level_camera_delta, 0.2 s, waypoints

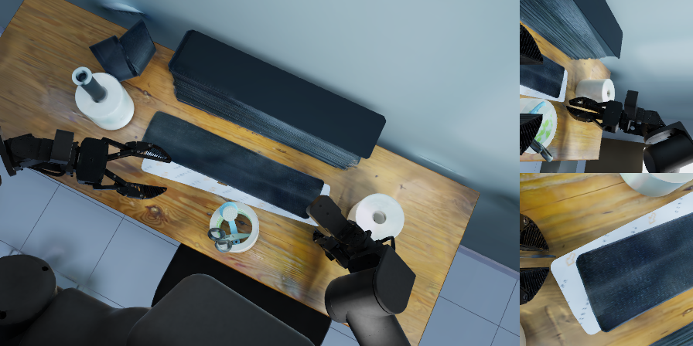R 144 1108 81, -23 94 25, 71 -1 70, 16. L -185 916 177, 93 34 -11, -12 0 -99, 50. Camera 1133, 0 98 19, 100 0 0

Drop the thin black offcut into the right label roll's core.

R499505499500500500499 L500500500
